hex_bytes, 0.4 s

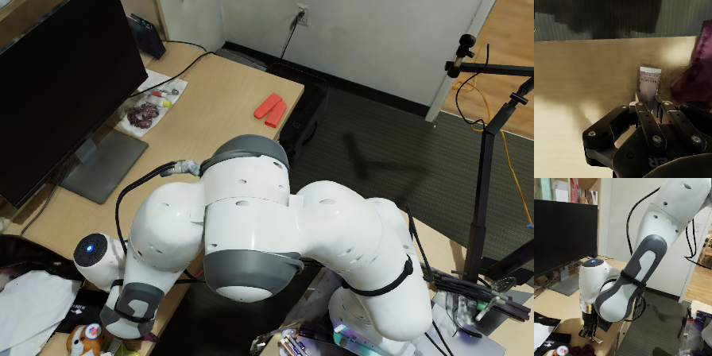R -339 1075 296, 1 100 1, -46 1 -89, 17. Camera 1092, -1 85 52, 100 1 0

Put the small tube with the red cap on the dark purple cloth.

7FE8008067E97F7814938
